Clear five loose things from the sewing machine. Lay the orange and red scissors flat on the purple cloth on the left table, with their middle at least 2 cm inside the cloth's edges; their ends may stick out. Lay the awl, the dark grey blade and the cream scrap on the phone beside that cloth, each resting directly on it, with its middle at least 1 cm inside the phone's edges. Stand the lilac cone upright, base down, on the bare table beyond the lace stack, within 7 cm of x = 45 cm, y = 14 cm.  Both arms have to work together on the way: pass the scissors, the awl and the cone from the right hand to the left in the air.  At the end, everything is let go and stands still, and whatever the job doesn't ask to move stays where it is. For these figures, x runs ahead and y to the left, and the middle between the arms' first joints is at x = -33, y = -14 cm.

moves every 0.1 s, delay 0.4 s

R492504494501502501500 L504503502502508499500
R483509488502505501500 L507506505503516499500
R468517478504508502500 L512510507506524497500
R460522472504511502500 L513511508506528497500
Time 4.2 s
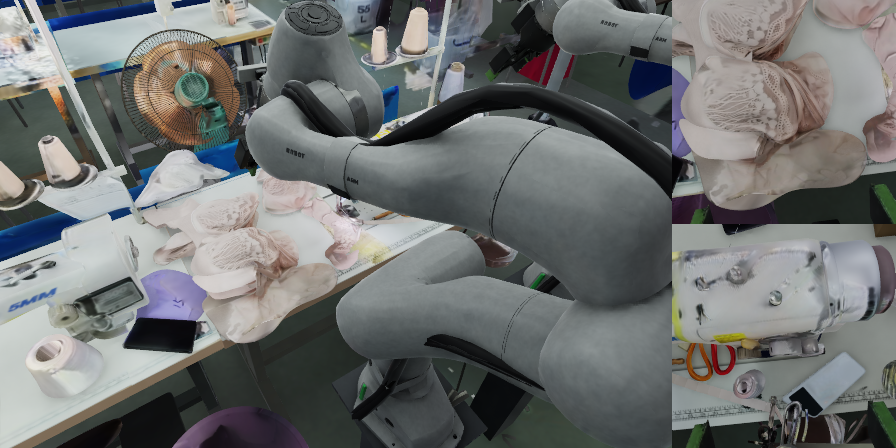C544 R599618500474587542584499554087e669577365 L472624417474589537585504552088e566577301

R457529470504513502500 L513511508507530497500
R458534471504515502500 L513510508507529497500
R470543479503516502495 L514510508506529497500
R480550485502517501495 L513510507506529497500
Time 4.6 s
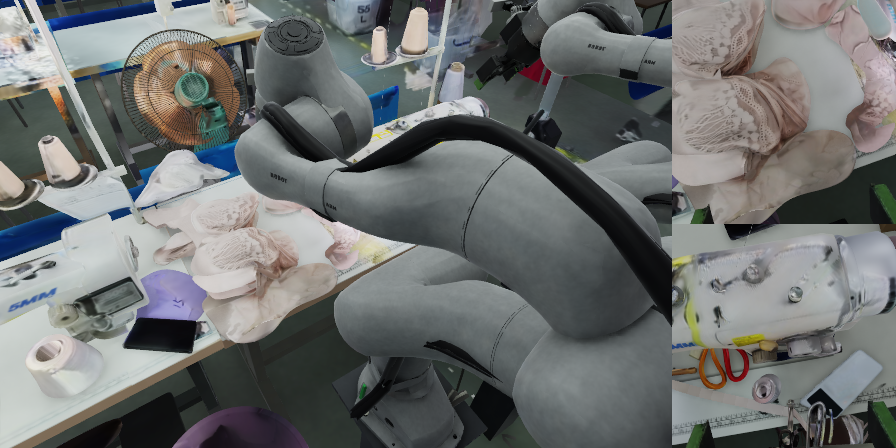C544 R590623494476585547589499546087e668580362 L475627419486588546596501528088e559579296

R493553495500516501492 L512510508506529496500
R499552500499516500495 L512510508506530497500
R505552504499516500492 L512509508506530497500
R505552504499515500495e419527465 L511509507505529497500
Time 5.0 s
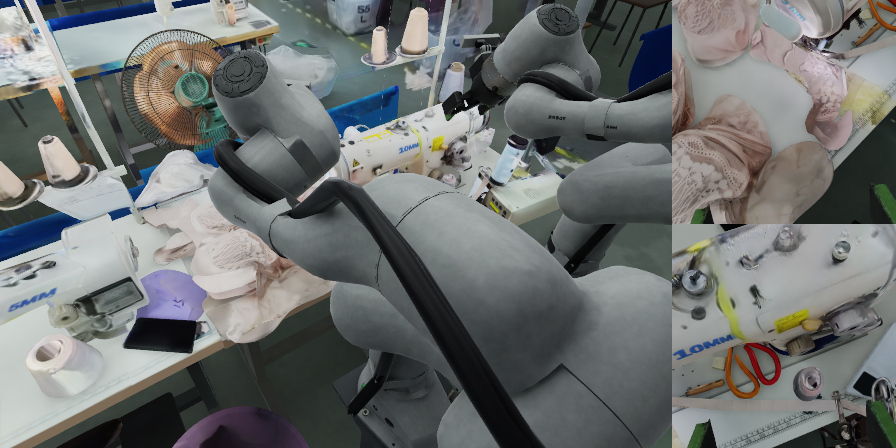C544 R576639483486582555597500526084e663582358 L481631422511583554599497484088e543580289

R509554506500516500492e423520476 L510510507505529497500
R510559505499517500495e433500501 L510510508505529497500
R505550503498512500495 L508509506505524497500
R500533502498508501500 L506508505504520498500
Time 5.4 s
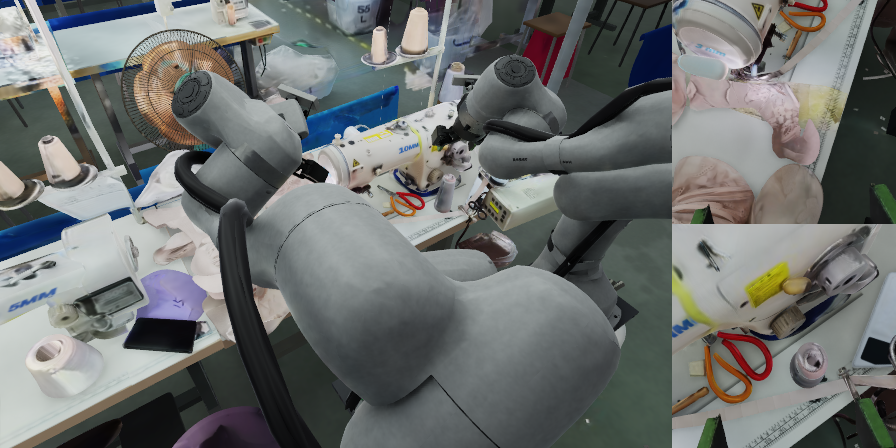C544 R576660482498584555600501503074e648578357 L487636425538578550582496443088e524580288

R500514501500504500500 L502504501502510500500
R500505500
R498499499 L498500499
hold
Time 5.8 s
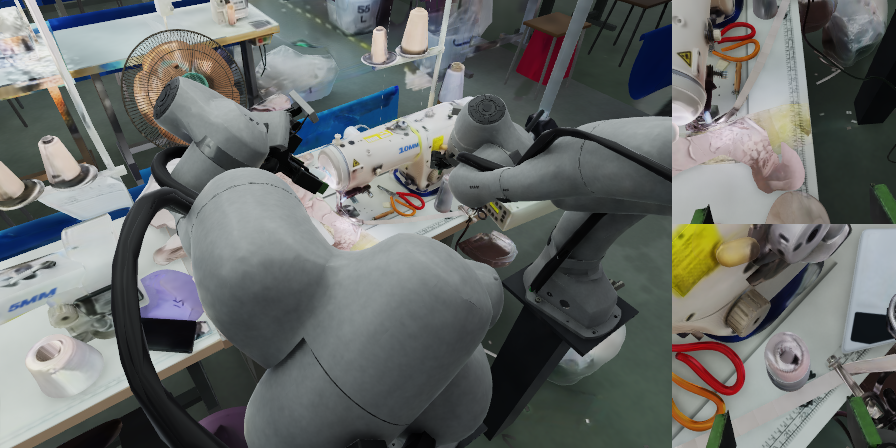C544 R580680484509585552599500483067e625579355 L492640427558572537554499416088e506578294

hold
hold
hold
hold
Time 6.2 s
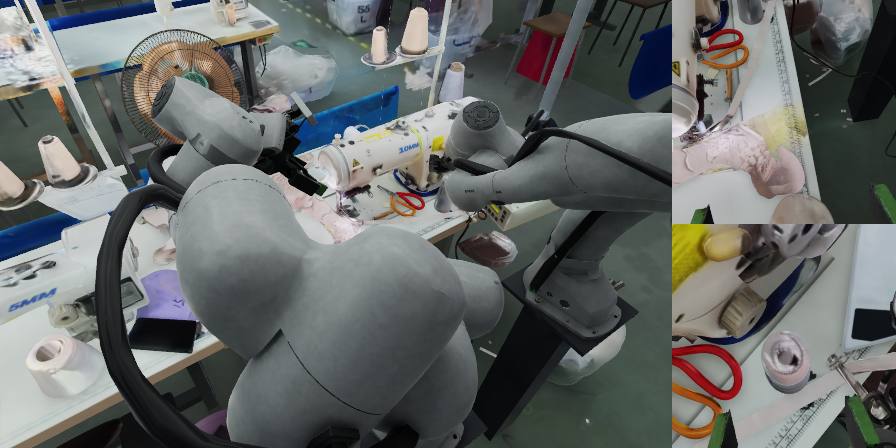C544 R580682484510584553598500481066e620577358 L492640428560572535550500413088e502578296

R501510506501500500500 L500501501
R503520512503500500500 L501503501500501499500
R505532521504500499500 L502504501
R504535525503500499500 L502504502
R501531522 L502504502
R500526518 L502506502
R499514508 L503508502501501499500
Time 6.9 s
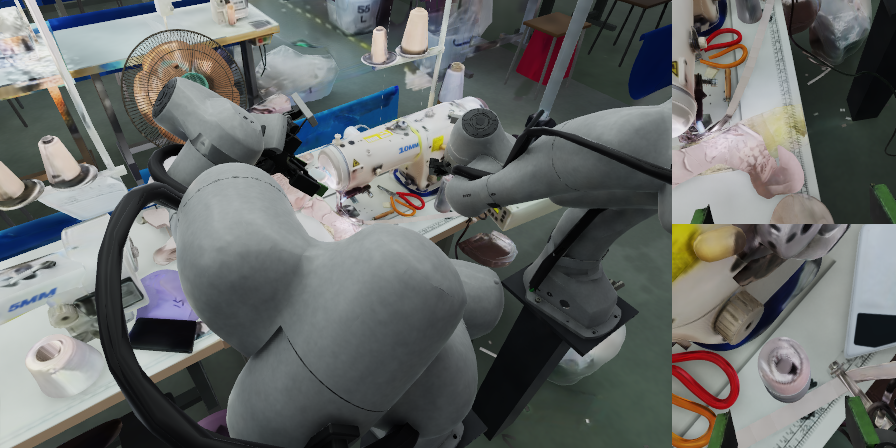C544 R581687487511583555598500481066e614575364 L492641428560572534549500413088e502578296

R498505501 L503508503
R497500497500500501460 L503508503501501499500
R499500497500500501460 L503509503500502499500
R501500500500500500460 L503510503
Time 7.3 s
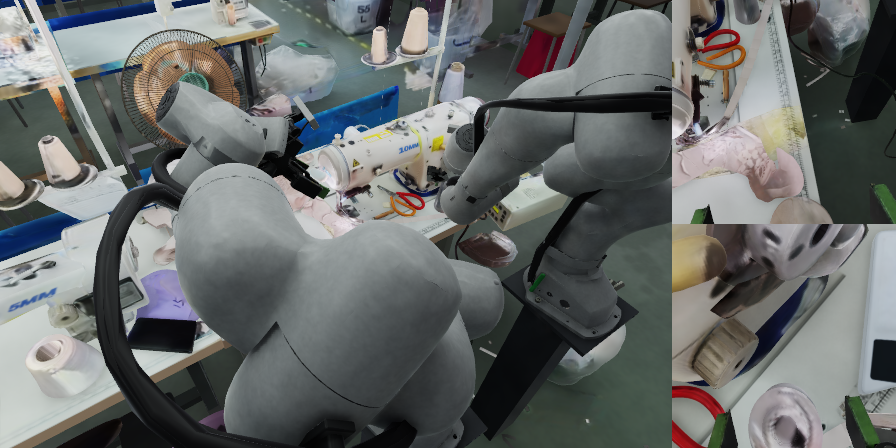C544 R583698495512582556598499480066e595569383 L493642428561572534549500413088e501578297

R499500500500499500460e497503498 L503510504501501499500
R497489497500500500460e509506477 L504511504501501499500
R495478495500500500460 L505513503501502498500
R487464484501492500460 L505513504
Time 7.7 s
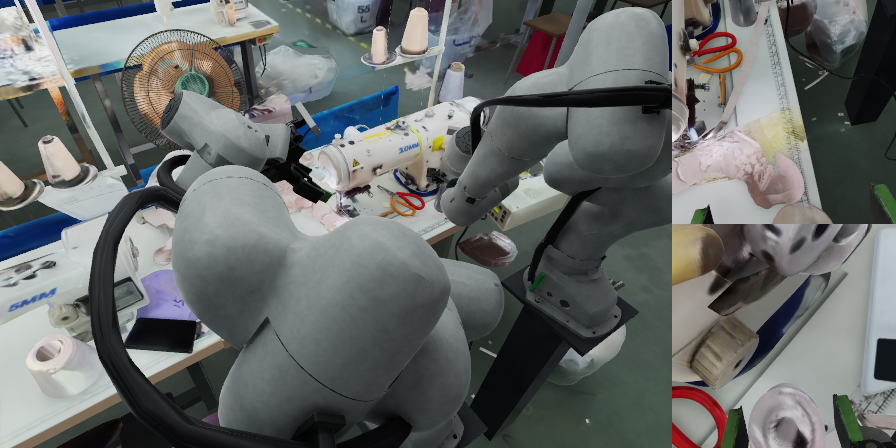C544 R583699495511582556598500480049e594569385 L494646429563571533547500412088e499577298

R483459475501485500460 L504513505
R479468472500478500490 L504513504501501499500
R477479474499474500490 L504513503501502499500
R477486477499473501490 L505513504501502498500
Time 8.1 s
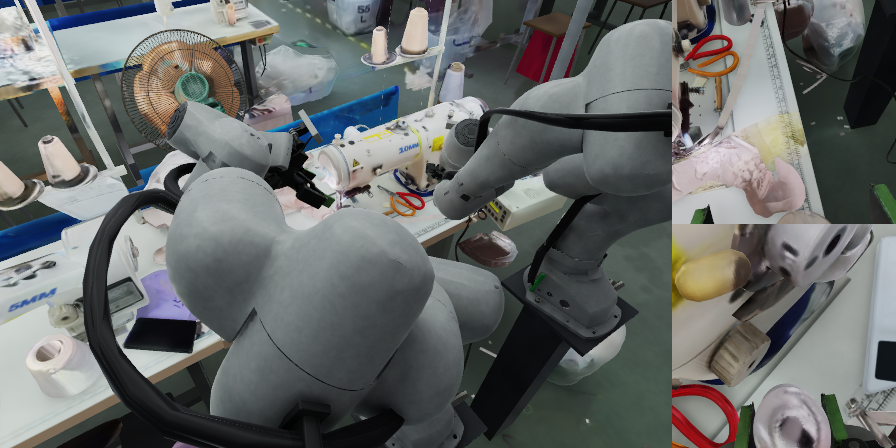C544 R580693494510582556599500483040e600571377 L496651430564569533545500411088e497577299

R475485477499473501490 L505513505
R471485473499472501490 L505513504500502499500
R473486473500472501490 L505513504
R474488476499473501490e529476529 L504513504501502499500
